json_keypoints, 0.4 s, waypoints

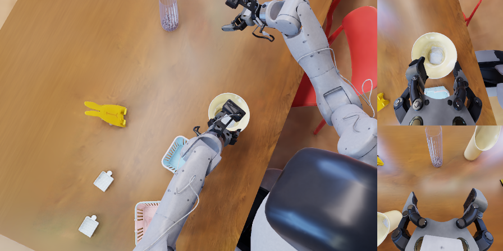R 539 -484 223, 78 13 -61, 17 -99 0, 121. L 317 -173 180, -3 -69 -72, -100 7 -2, 64. Camera 288 103 1368, 11 -16 -98, -81 -59 0
{"right": {"points": [446.0, -499.8, 296.8, 527.8, -414.9, 222.9, 551.1, -553.6, 223.3]}, "left": {"points": [320.8, -90.5, 267.1, 274.9, -170.1, 179.2, 358.9, -176.2, 181.2]}}

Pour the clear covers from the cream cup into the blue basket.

{"right": {"points": [446.0, -499.8, 296.7, 527.7, -414.9, 222.8, 551.1, -553.6, 223.2]}, "left": {"points": [301.7, -113.0, 260.2, 253.7, -190.0, 170.8, 339.0, -198.6, 173.5]}}
